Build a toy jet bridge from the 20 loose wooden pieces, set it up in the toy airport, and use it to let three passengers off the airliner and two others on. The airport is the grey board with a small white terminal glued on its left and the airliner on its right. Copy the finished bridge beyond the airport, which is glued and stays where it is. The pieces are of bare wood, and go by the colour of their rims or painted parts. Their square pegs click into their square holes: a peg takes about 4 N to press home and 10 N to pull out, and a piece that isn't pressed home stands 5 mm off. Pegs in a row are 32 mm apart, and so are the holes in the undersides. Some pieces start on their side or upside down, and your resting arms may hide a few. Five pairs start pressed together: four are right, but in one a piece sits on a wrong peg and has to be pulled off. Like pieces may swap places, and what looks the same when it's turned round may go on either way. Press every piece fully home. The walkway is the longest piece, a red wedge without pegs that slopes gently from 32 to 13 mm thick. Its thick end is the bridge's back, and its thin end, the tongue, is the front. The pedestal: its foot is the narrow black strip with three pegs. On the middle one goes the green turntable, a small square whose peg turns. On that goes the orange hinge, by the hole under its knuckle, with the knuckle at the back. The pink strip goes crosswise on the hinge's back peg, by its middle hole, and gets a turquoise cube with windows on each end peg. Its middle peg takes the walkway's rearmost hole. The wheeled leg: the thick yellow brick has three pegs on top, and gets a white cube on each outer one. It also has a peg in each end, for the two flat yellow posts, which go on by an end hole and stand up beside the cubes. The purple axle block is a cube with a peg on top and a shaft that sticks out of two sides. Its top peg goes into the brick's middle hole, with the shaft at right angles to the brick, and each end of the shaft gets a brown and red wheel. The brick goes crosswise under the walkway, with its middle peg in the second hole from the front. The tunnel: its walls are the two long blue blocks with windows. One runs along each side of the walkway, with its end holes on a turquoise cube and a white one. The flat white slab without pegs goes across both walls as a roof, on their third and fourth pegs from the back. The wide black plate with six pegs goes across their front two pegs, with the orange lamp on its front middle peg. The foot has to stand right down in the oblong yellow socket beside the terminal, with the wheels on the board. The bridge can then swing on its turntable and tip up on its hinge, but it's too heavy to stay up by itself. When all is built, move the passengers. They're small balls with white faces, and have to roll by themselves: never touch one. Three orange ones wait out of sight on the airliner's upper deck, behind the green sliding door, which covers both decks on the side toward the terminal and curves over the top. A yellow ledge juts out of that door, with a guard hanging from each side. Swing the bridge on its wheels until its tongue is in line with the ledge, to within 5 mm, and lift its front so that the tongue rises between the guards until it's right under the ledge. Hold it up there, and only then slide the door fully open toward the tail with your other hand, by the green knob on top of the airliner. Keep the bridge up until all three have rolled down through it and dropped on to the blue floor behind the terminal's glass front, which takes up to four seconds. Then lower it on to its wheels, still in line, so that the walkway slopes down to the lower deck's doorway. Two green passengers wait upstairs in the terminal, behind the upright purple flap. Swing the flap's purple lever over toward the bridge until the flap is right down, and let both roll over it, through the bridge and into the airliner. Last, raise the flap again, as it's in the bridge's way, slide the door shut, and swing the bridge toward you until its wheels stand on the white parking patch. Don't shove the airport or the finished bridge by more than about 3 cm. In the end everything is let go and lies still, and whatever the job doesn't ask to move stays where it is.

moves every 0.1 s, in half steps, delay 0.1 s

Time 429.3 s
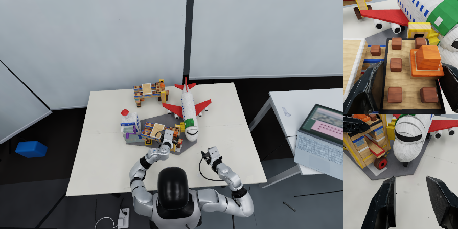C559 R536746340459544580589499546037e575735267 L491750367524547585596497474063e443742306

R505512491 L496500486500508500490
R503510495 L496500484500510500490
R503512495 L498500485498510499490
R503512495 L497500489498506499490
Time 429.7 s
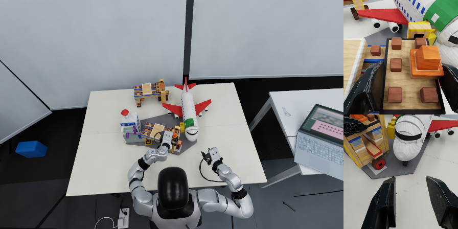C559 R536746339459544580589499546037e574736266 L490750364529547583595497469063e441742305

R503512495 L499500495
R500510496
R499506497
R499504497
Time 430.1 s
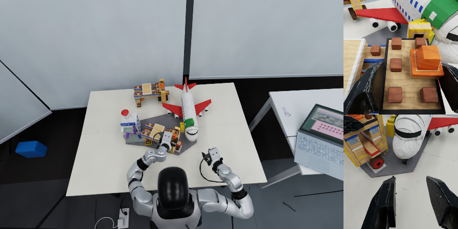C559 R537747339459545579589499546037e574736265 L490750364530547583594497467063e440742305

hold
hold
hold
hold
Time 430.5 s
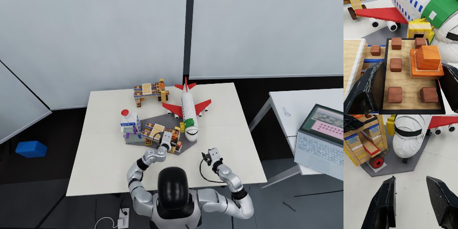C559 R537747338460546579589499546037e574736265 L490750363530548583594497467063e440742305

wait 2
L500500500500500500517
L500500500500500500517
L500500500500500500513
hold
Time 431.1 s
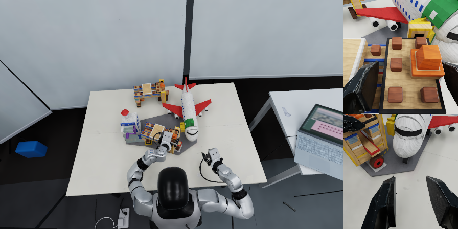C559 R537747338460546579589499546037e574736265 L490750363530548583594498467078e440742304

hold
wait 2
L500492500
L500484500
L499466497
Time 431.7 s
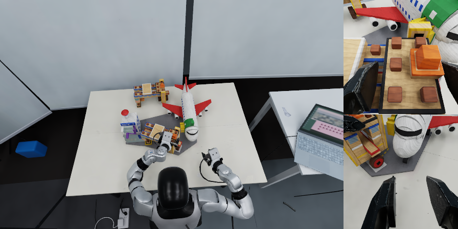C559 R537747338460546579589499546037e574736265 L490750363530548582594497467078e440742305

L499454495
L489444472503502499500
L480442451
L467448438508506498500
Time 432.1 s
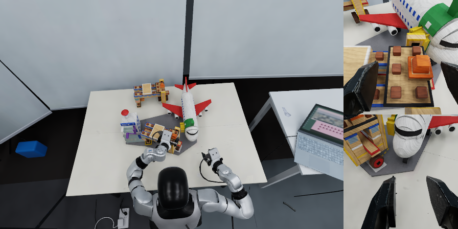C559 R537747338460546579589499546037e574736265 L489742361530547583594497467078e439739306

L462460435511510497500
L464474451510508499500
L460482453511508497500
L457490456510510494500
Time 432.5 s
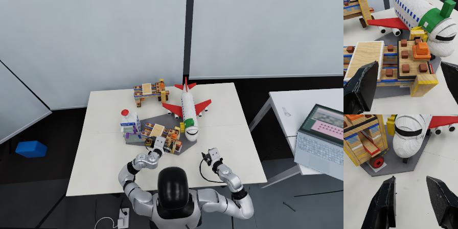C559 R537747338460546579589499546037e574736265 L481736351533542584593499464078e430737299

L452496455510510494500
L473486475510508494500
L472482484511504497500e472490449
L471488485511504497500e475488448
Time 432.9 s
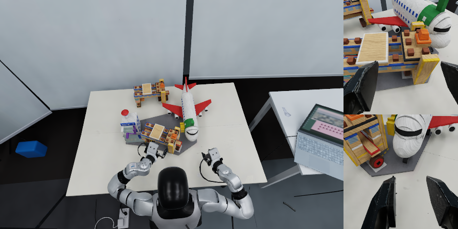C559 R537747338460546579589499546037e574736265 L475736344539538584591498458078e420735287

L465496484508500498500
L477488488511502497500
L479486492510500499500
L478490494507500500500
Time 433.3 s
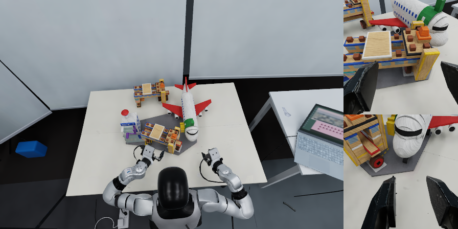C559 R537747338460546579589499546037e574736265 L470736341542535584590497456078e417735279

L480494495
L480496495506500501500
L480498495
L481498496
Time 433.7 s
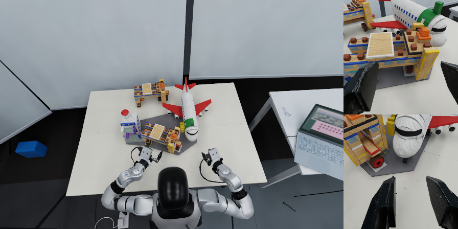C559 R537747338460546579589499546037e574736265 L468736339543532584589498455078e416735274

L488498500
L492502502
L492506502
L492506502
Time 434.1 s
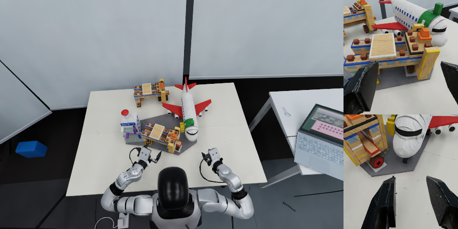C559 R537747338460546579589499546037e574736265 L467735339543531585589499455078e416736272

L494506503
L496504502
L496504502
L497502501
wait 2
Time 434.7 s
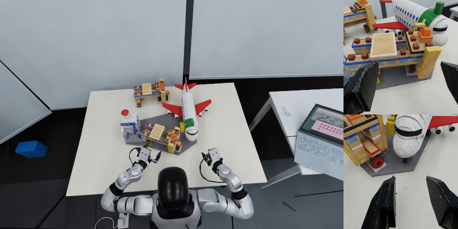C559 R537747338460546579589499546037e574736265 L466735339543531585589499455078e416736272

hold
hold
hold
hold
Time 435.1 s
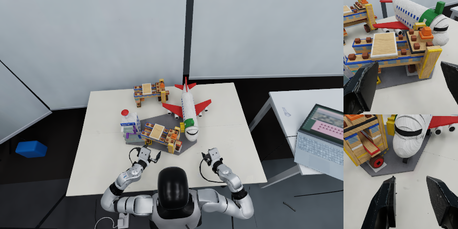C559 R537747338460546579589499546037e574736265 L466735339542531585590499456078e416736272

hold
hold
hold
hold
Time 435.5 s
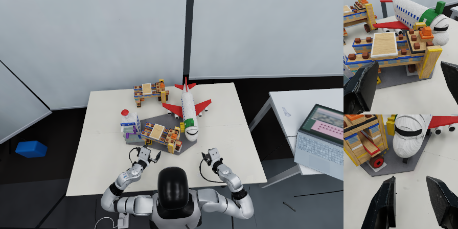C559 R537747338460546579589499546037e574736265 L466735339542531585590499456078e416736272

hold
hold
hold
hold
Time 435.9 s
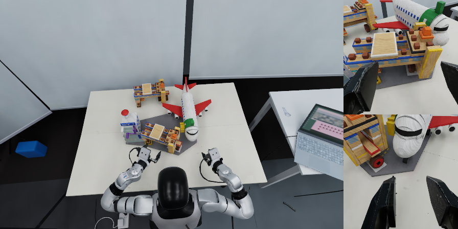C559 R537747338460546579589499546037e574736265 L466735339542531585590499456078e416736272

done
